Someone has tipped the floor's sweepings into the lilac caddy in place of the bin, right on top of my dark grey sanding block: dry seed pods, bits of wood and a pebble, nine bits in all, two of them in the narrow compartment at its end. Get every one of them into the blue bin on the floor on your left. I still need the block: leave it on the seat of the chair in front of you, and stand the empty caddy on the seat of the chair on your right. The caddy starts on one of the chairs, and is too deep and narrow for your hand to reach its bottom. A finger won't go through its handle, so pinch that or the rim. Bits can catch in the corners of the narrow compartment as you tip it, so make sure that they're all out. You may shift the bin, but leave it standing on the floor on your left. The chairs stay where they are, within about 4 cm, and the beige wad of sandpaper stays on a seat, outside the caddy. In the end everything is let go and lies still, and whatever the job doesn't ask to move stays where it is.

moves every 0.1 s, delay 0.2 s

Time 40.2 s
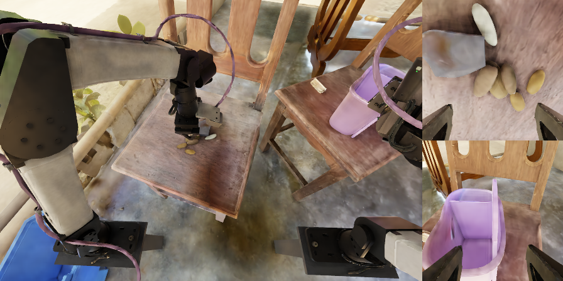C559 R613574324572528563566499425052 L481618331500600499496499400068

hold
hold
hold
hold
hold
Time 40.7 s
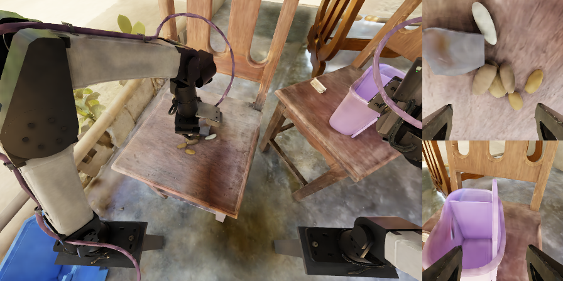C559 R613574324572528563566499425052 L481618331499600499498499400068

L502509505503499498500
L504519510505498497500
L502530507504498498500
L499537503501498499500
L495536498499499501500
L494531496498499502500
L495522497
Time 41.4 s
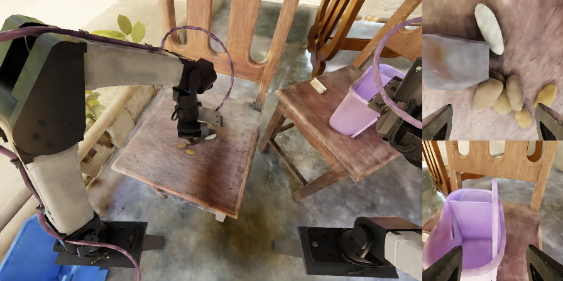C559 R613574324572528563566499425052 L481627332500600499499499400068

L496516499
L497511499
L497509499
L497509499
L497508498
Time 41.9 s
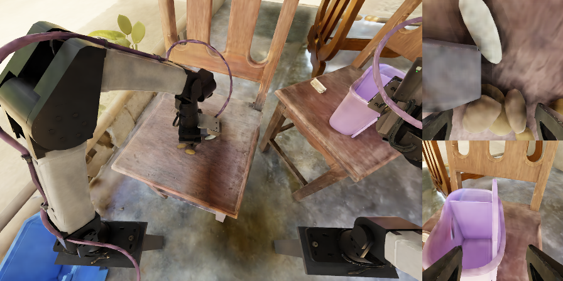C559 R613574324572528563566499425052 L481632331499600498500498400068

L497508498
L497507498
L497507498500500500495
L497506498500500500495
L497505497500500500490
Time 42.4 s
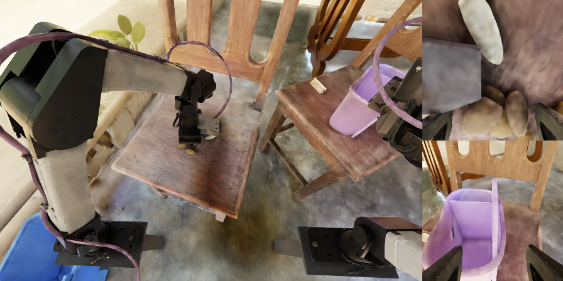C559 R613574324572528563566499425052 L480632331499600499500499400066

L497505496499501500490
L497505496499501500490
L497504497499500501490
L497504497499500501490
L497504498499500501490
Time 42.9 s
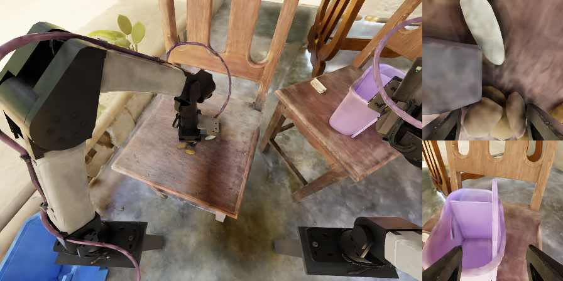C559 R613574324572528563566499425052 L480633331500600500500500400051

L497504498499500501490
L497504498499500501490
L497502499499500501490
L497502499499500501490
L497502499499500501490
